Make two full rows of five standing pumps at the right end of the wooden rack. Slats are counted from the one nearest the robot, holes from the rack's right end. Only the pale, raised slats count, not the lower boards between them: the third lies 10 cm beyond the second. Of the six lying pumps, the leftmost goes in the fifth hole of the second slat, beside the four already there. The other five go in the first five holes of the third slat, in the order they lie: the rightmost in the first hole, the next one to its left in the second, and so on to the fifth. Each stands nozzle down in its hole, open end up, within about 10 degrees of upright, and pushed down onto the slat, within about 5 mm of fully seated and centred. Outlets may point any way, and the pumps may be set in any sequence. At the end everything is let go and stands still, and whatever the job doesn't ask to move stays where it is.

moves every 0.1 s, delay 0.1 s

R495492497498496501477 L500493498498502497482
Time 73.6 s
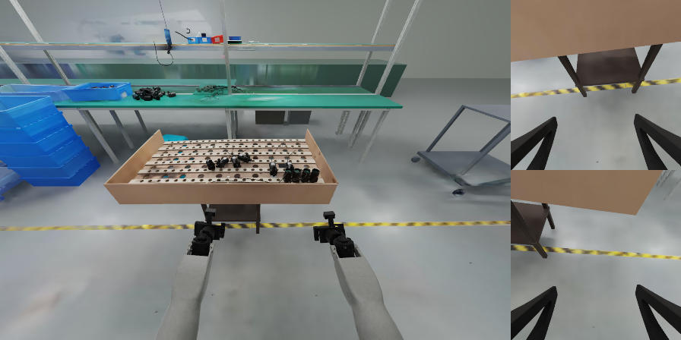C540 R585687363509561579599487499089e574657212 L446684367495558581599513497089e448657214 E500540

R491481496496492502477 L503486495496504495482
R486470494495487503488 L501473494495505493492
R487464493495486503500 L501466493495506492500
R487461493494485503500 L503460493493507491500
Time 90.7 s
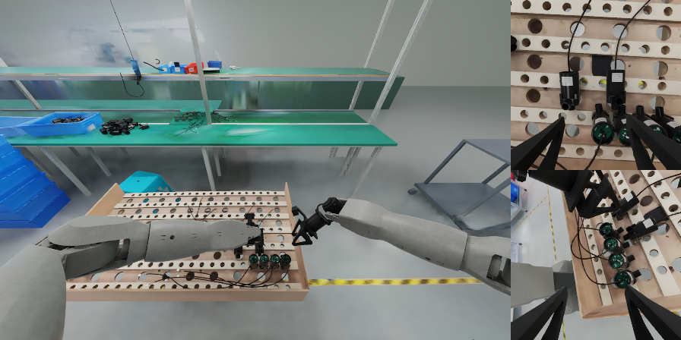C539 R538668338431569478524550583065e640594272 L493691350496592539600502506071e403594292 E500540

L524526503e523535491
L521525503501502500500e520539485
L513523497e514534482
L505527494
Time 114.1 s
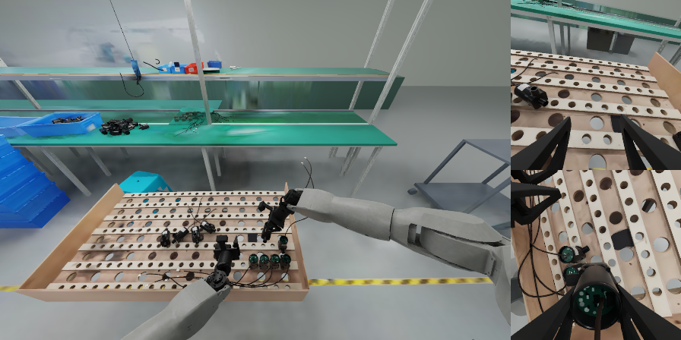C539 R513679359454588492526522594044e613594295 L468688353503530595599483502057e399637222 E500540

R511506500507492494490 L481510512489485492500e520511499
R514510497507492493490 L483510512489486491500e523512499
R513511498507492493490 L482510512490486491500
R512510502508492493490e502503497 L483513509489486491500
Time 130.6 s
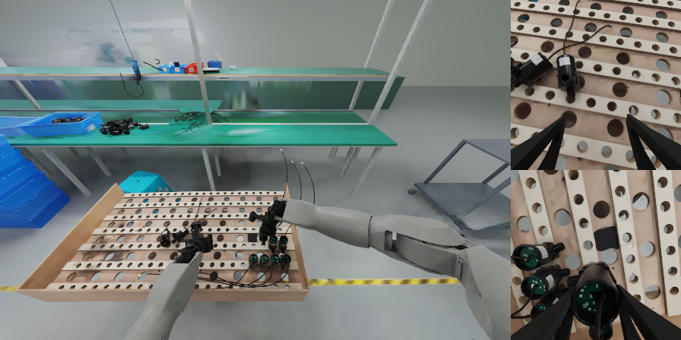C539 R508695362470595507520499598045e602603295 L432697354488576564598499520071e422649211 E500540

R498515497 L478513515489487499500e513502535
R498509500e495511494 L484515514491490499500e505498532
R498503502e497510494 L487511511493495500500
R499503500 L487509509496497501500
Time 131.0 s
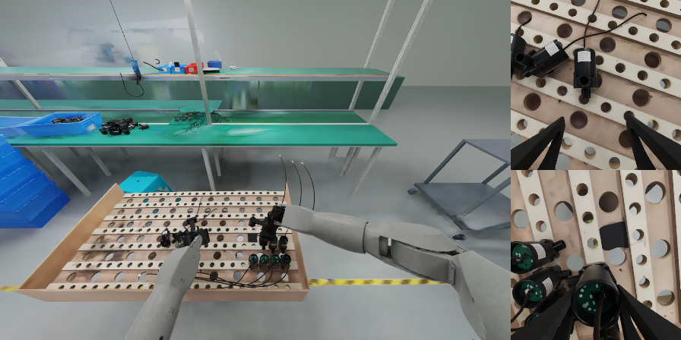C539 R508701361470595506520500598045e600607293 L422703359478585549593503537071e428650224 E500540

R500505498 L492511508
R500504499 L495513506498499500500e492495512
R499502500 L497510505e490495511
R498501500 L494506505498499500500
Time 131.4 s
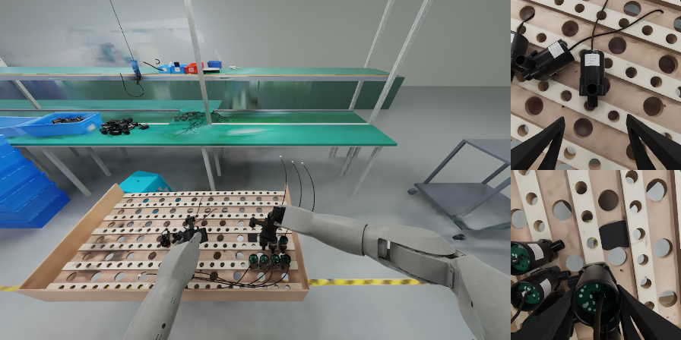C539 R508703360470595505520501598045e600609292 L421707361478586546592503538071e427649228 E500540

R498501500 L491503505
R499502500e498506496 L495504505
R499502500e498506495 L497506504e489495505
R499503500 L498507503e487494505
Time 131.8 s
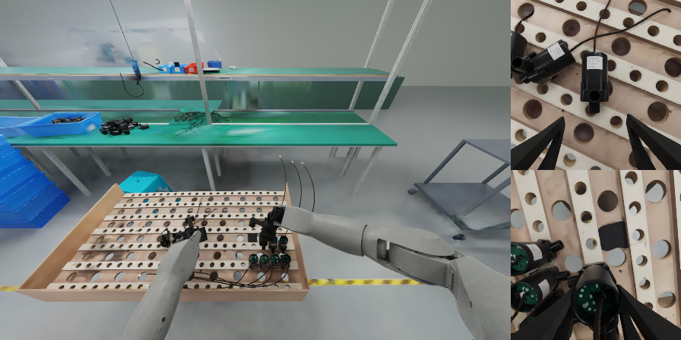C539 R508703361470595506520500598045e599609292 L419710364477586545592503539071e426648231 E500540

R499503498 L495503503
L493499502
L497498501
R499499501
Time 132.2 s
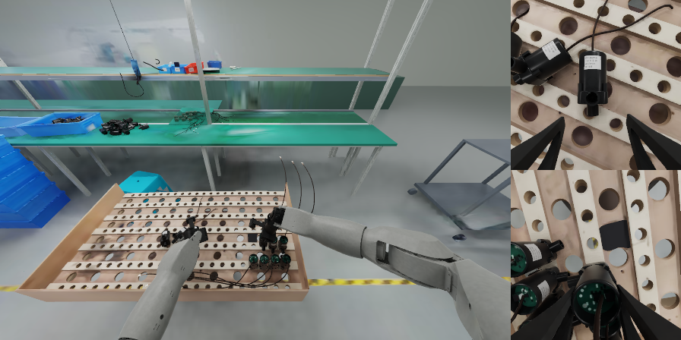C539 R508704360470595505520501598045e599611291 L419711364477586545592504539071e423647232 E500540

R498499500
R499498501
hold
hold
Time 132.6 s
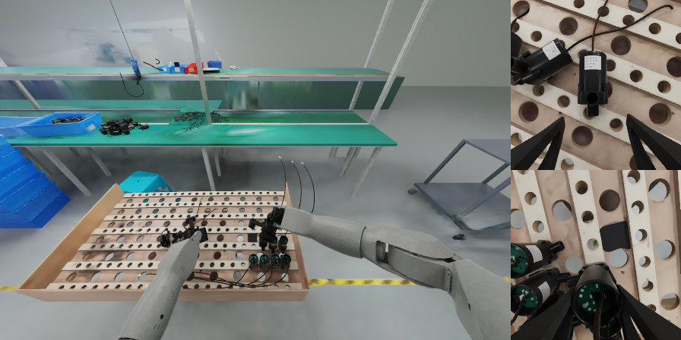C539 R508704360470595505520501598045e599611291 L419711364477586545592504539071e423647232 E500540

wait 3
R500500500 L499502501
R500501500 L498504503
R501502500 L497504503
R501502500 L498503504
R500502500 L498504504501500501500e492495505
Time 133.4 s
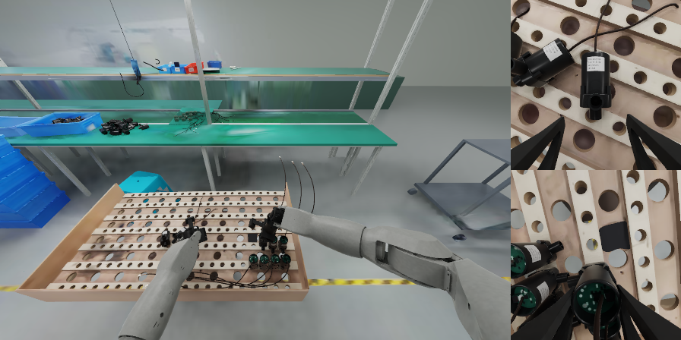C539 R508705360470595506520501598045e599611291 L417712365477587545592504539071e423647233 E500540

R500503499 L498504503e491495504
R500503499 L496503503
R500503499 L494503504
R501502499 L497502504
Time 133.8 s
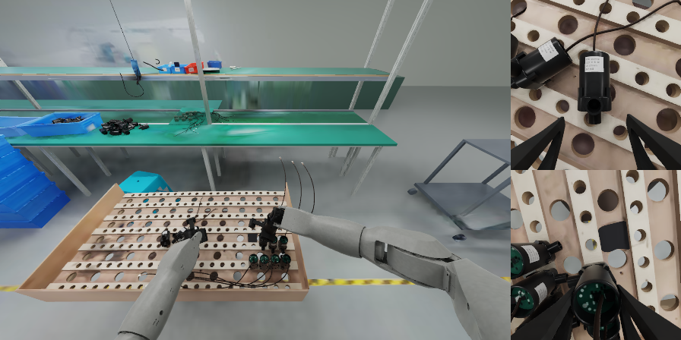C539 R508705360470595506520500598045e598611291 L417715366476586545592505539071e421646234 E500540

R501502499 L498502504
R500503499 L498504504
R500503499 L498504503
R500503499 L498504503e494495505
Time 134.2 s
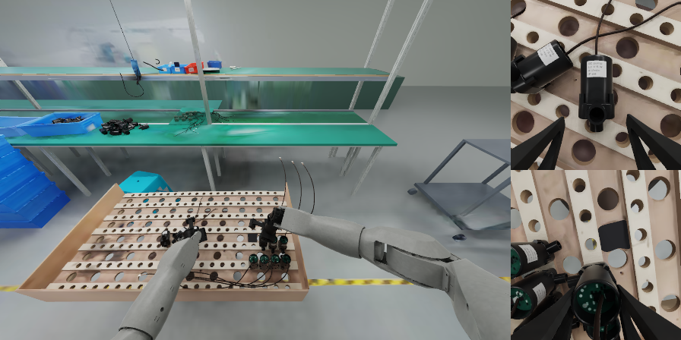C539 R508706361470595506520500598045e598611291 L416717367476586545592505539071e420645236 E500540

R500503499 L498504504501500501500e493495505
R500503499 L496502503
R500504499e498506495 L496502504
R500506499e497507495 L497504504
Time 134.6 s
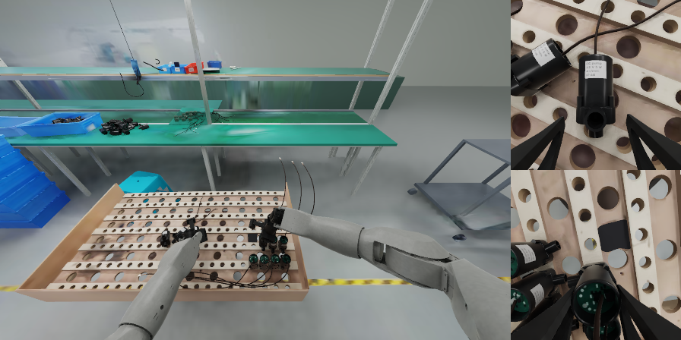C539 R508707361470595506519500598045e597612291 L416719368476586546592505539071e419645238 E500540

R499506497 L498503504
R500507496 L500503503
R500506498 L500505504
R500505499 L499504503
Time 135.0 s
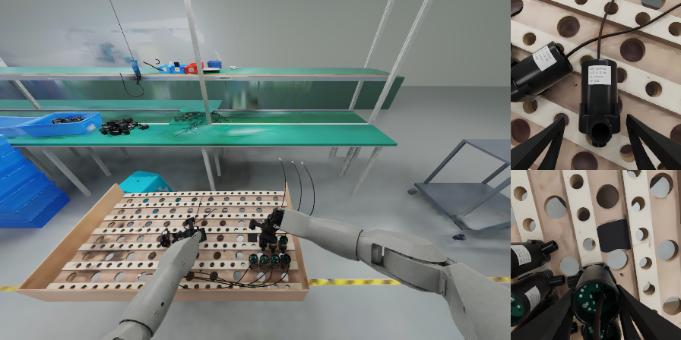C539 R508709361470595506520500598045e596613290 L414720369476586546592505539071e419644239 E500540

R499505499 L499504503
R499506499 L500504504
R499506499 L500503504
R499506499 L501503504e497496506
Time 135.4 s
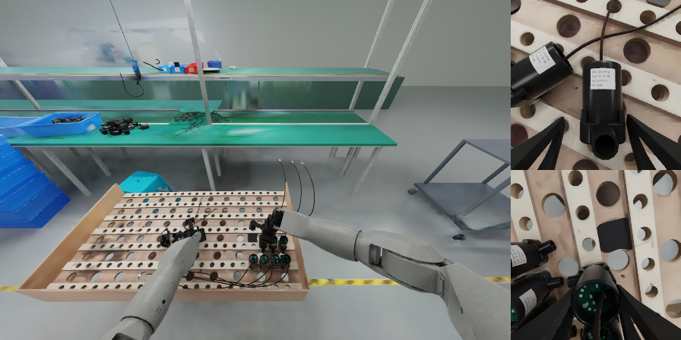C539 R508711361470595506520500598045e595614290 L413722370475586546592505540071e419644241 E500540

R500506499 L501505504e497496507
R500505499 L500504503
R500503498 L497500502
R500502498 L499498502
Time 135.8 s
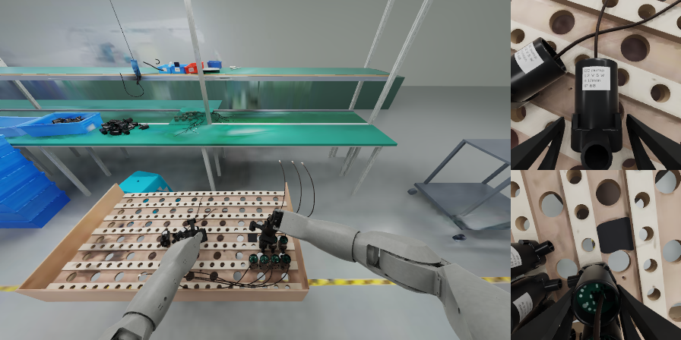C539 R508713361470595506520500598045e594615290 L414725371476586545592505539071e419643243 E500540

R500501498 L500498501
hold
hold
hold
R500500499500500500522 L500499500500500500462
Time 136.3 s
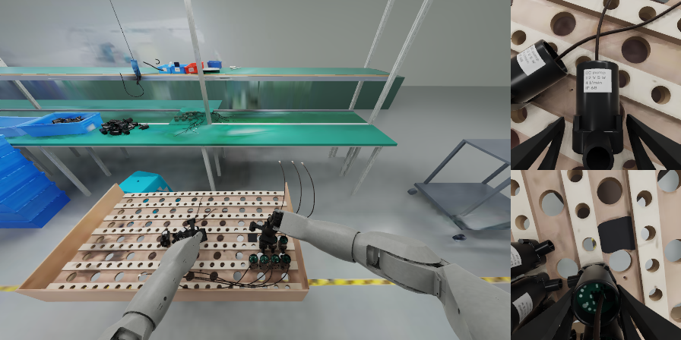C539 R508713361470595506520501598045e594615289 L414724371476586546592505539071e419643243 E500540

R500500500500500500522 L500499500500500500462
R500499500500500500516 L500499500500500500476
L500499500500500500489
L500499500500500501489
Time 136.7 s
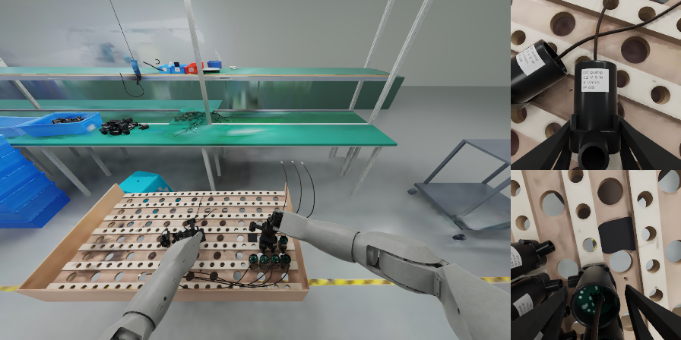C539 R508713361470595506519501598065e594615289 L414724371476586546592505539045e419643242 E500540

L500499500500500500489
hold
R500486500 L501482500501501501490
R500473500 L502464499
R497454501 L509455496507506501490
R496443504499501502500 L514459491512511502490
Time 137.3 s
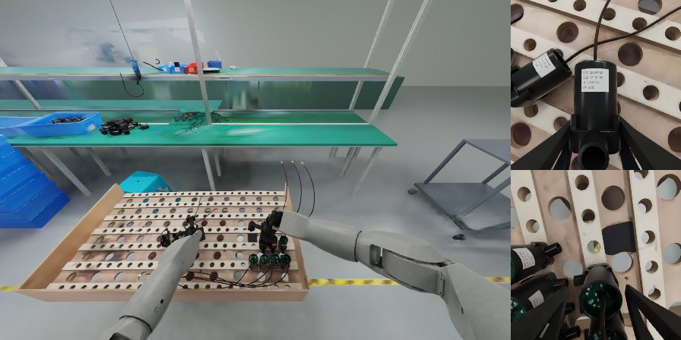C539 R506708359470595505519500598065e596613290 L415716371476584548592505538045e417643239 E500540

R487450501497501504500 L515474486513512504490
R480463499496502505500 L514492480510511504490
R480477495496501504500 L511499483507509503490
R473487488494501505500 L514493486510510503490
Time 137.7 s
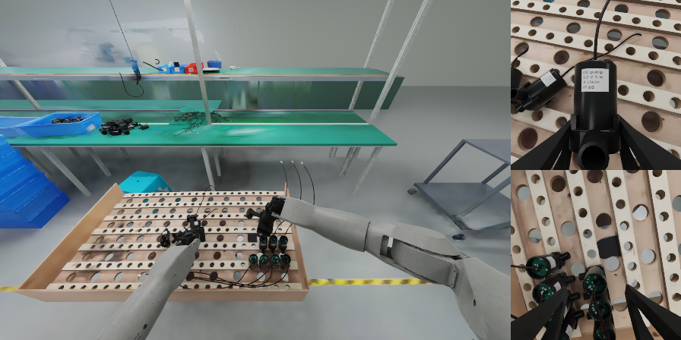C539 R502689362465594504522504598065e600608293 L421706367481574564597504524045e408641228 E500540

R467490489493502506500 L517487488513512504490
R463490490493502507500 L517483487515513504490
R463491490493502507500 L517488483514513504490
R464491490492502507500 L517489483514513504490
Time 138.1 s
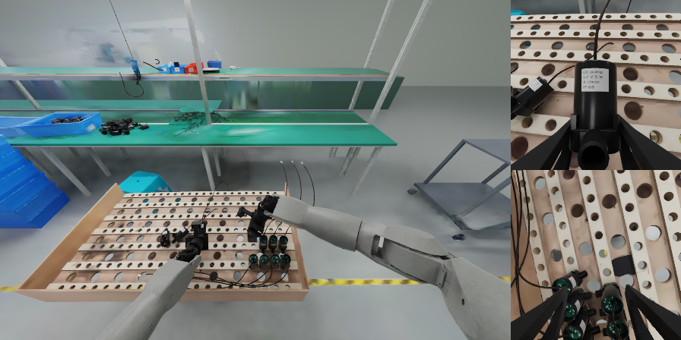C539 R490685358457590497523514596065e594610294 L429702363490560580600505508045e401639220 E500540

R465493490492502506500e480501505 L519490483514513504490
R465492490493502506500e480500505 L519489483514514504490
R465490491494502506500 L520488483514514504490
R465489493494503507500 L519488484514513504490
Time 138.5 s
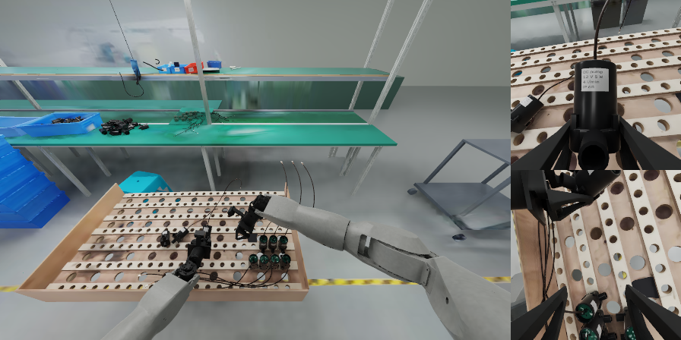C539 R476682354448585488523527593065e586612295 L437698356504542591599511490045e396635213 E500540

R465489493493503507500 L518487485514513504490
R469486490491503507500e482500502 L518486487513512504490
R472480491490503508500e487497504 L515488488512511503490e497496492
R480480496493502506500 L511490491509508502490e499498493
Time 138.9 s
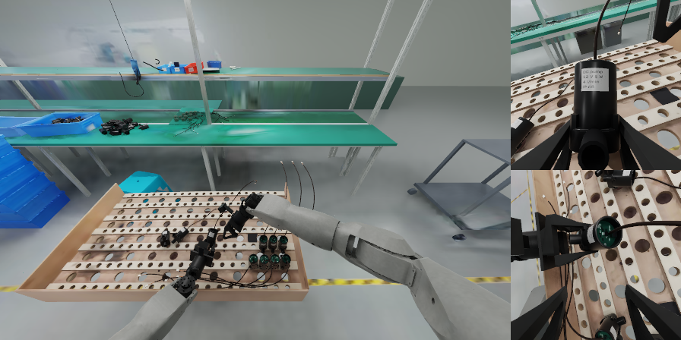C539 R463676351439577482523540589065e579613295 L445694350519525595595520476045e392633209 E500540

R490475501494502506500 L508486492510509501490
R495469500493503507500 L509481492513512501490
R500480501496502504500 L505483495511510501490
R502494500e507488507 L498488500506505501490
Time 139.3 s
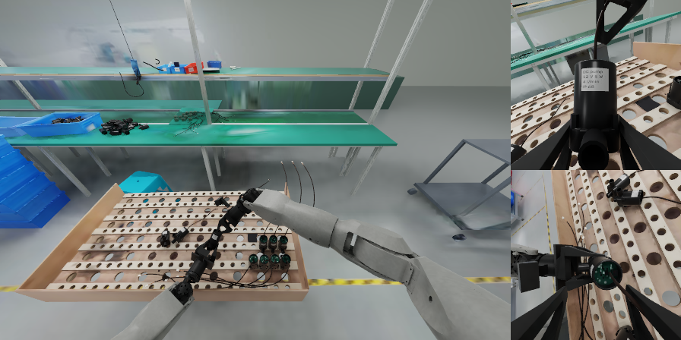C539 R458665352431569479523549584065e578612296 L449687346534509593590526465045e390631208 E500540

R502503497e506486508 L499490501504504501490
R502500500 L501488501505504500490
R501494506 L500488501505504500490
R501495504 L500491501504504500490
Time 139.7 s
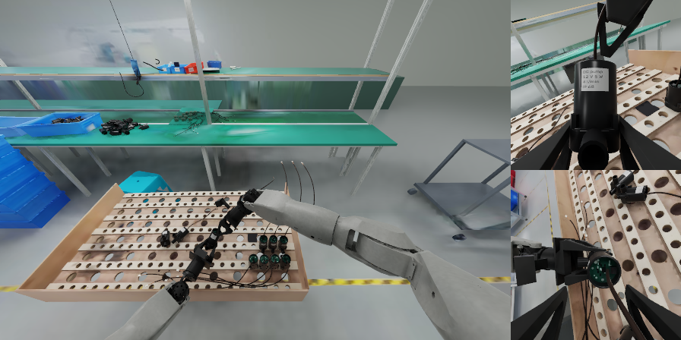C539 R458667350432569477523550583065e579610298 L449685346538505592588528462045e389630209 E500540

Re503490506 L500493501
R501502498e503490506 L500496501
L501497501
R499495503 L501497501
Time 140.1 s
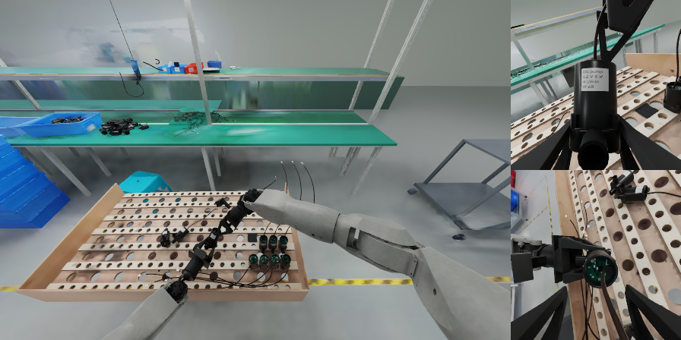C539 R459667350432569476523551583065e580608299 L449684346541503591587529460045e388629209 E500540

R499498500 L501497500
L501497500
L501497500
L501497500
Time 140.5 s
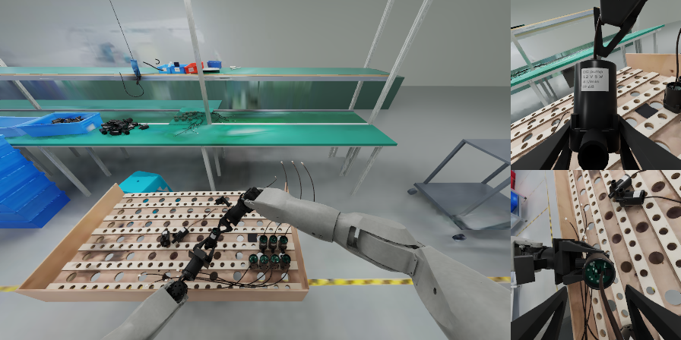C539 R459666351432569477523550584065e580608299 L449684346541503591587529460045e388629209 E500540

L500497501
hold
hold
hold
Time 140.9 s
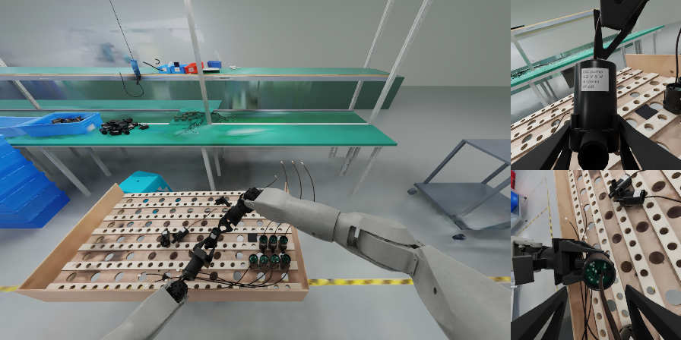C539 R459666350432569477523550583065e580608299 L449683346541502591587529460045e388629209 E500540

hold
R496504499499501501500
R492509499498502501500
R486514497498502501500
R482518494498502501500e482502500
R481515492e483499502
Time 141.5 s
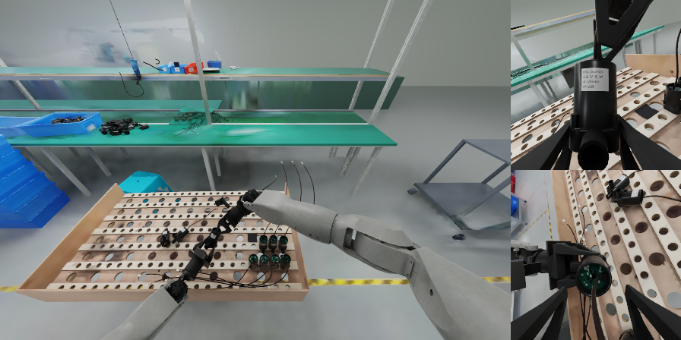C539 R456670351430568478524552582065e578609298 L449683346541502591587529460045e388629209 E500540

R485511494
R491501502500500500469
R496499502500500500469
R499499501500500500482
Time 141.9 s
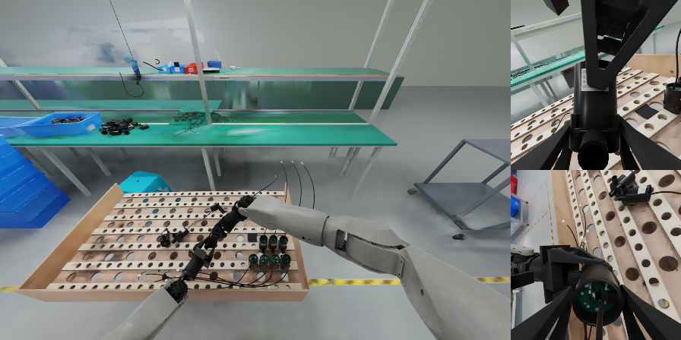C539 R451675348430568477525552582048e573609299 L449683346541502591587529460045e388629209 E500540

R500498501500500500492
R500499501500500500492
R499499501500500500492
L500500499499499500527
L500499499500500500527
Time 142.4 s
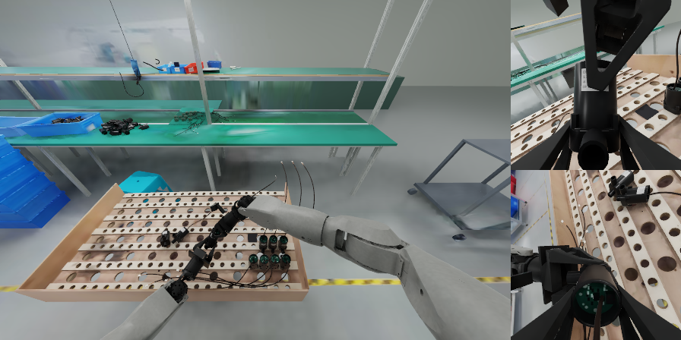C539 R451675348430568478525552582043e573609299 L449683346541502591587529460048e388629209 E500540

L496500489500500500520
R499497499e501491505 L491502479
R507499501502498498490e506486508 L484504472497500501500
R517499507506496496490 L480508467494500502500
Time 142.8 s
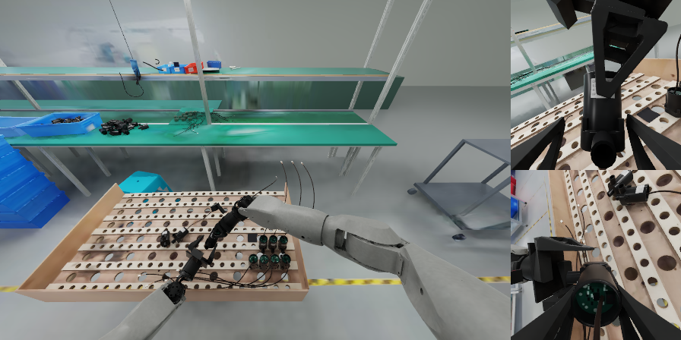C539 R452676348431569477525552582043e573608300 L447680344541500591587530461071e385627207 E500540

R525498510509494494490 L472510484489499503500
R534501512511493492490 L467512501485499505500
R537502512511492491490 L465509515484499506500
R536501511511492491490 L464504520485499506500
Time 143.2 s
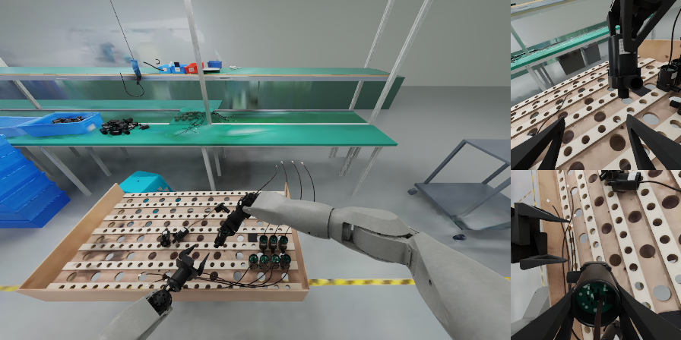C539 R462678351441578481522538590043e578602303 L437686338540518590586526456071e378619205 E500540

R535501511511492492490e519489502 L466505520484500505500
R535501511511492492490e520493499 L468508517484500505500
R535503510511493492490 L466509517484499505500e493491514
R536505507510492491490 L466509518484499505500e496494515
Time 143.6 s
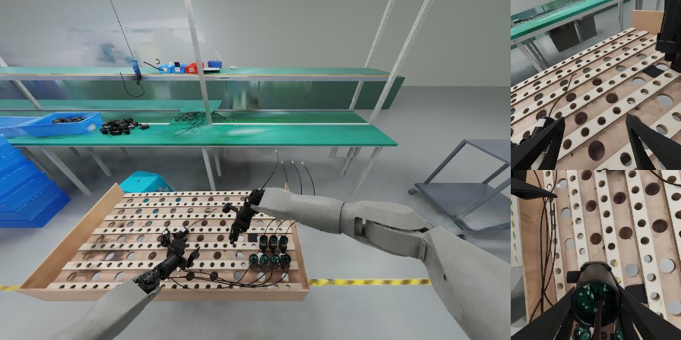C539 R476679356453588489514520597043e585597304 L424689345539540583584521451071e372613211 E500540

R536504508511492491490 L466509518484498505500
R535501512511492491490e519497496 L468508518484499505500
R527510510509494494490e512510491 L468507518484499505500
R520525504505496496490 L466507519484499505500
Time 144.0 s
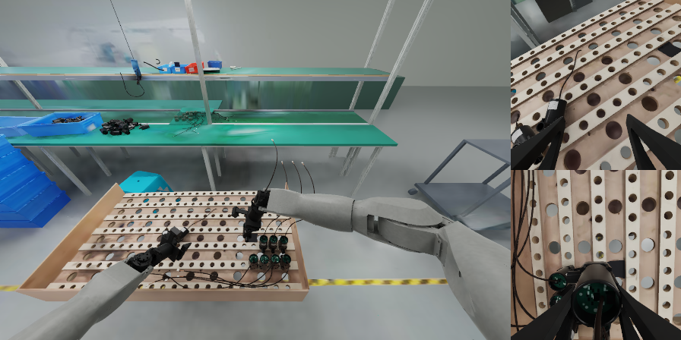C539 R490679362466594500504502600043e592595304 L410693353534563570584514447071e371611220 E500540

R514542493501497496490 L466506520484499505500
R506542493e491529486 L466506520485498505500
R498532496e489531484 L467505521485498505500
R496528496 L472505519486499504500
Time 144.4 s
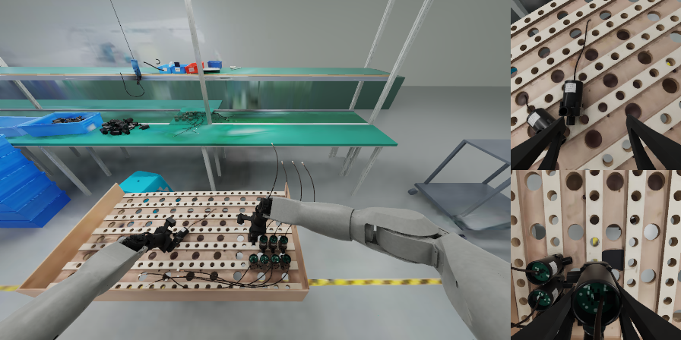C539 R495693361470595501501499600043e591601300 L398696358529577556584508446071e372610229 E500540

R499520493 L482503514490499503500
R499510497 L482505517491499503500
R499504501e497510493 L483510516490499503500
R498503501e497511493 L485514511491499503500
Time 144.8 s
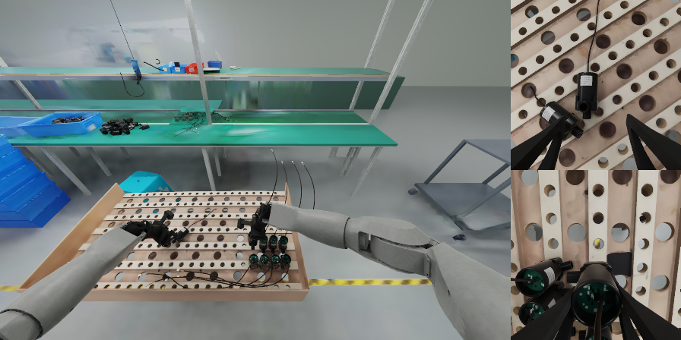C539 R494700360470595500501500600043e589607297 L389699363525586544583504445071e374610239 E500540

R499506497 L495510513495499501500
R501509493 L500511511497499500500
R500506496 L499514508497499501500
R499503498 L503513505
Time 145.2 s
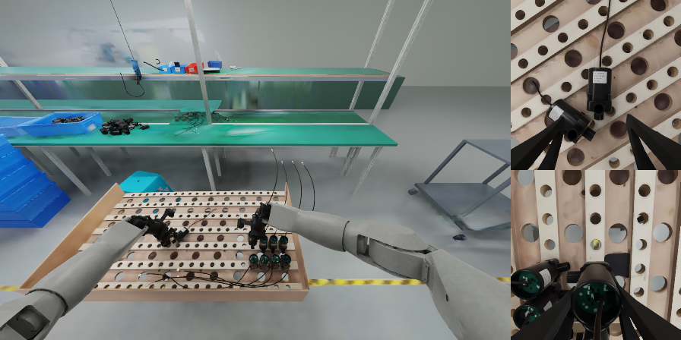C539 R494702360470595500502500600043e588610296 L386703368522590538584502446071e379612248 E500540

R498501499 L503510503498500500500
R498501499e499505496 L502508502
R499501499e499506495 L502507503
R499503498 L503507503
